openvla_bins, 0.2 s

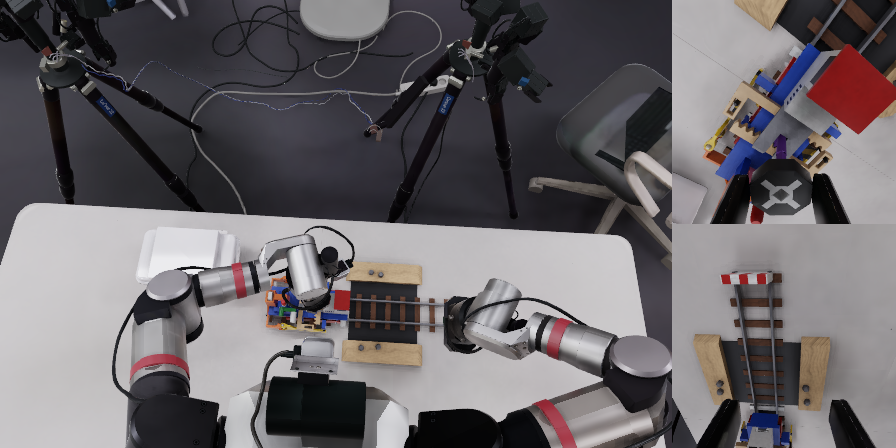R 262 238 1154, -10 29 95, -8 95 -30, 61. L -65 173 1229, 0 37 93, 52 80 -31, 42. Camera 1358, -1 -37 -93

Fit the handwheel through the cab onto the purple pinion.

128 128 128 128 128 128 183 127 130 134 129 136 148 0
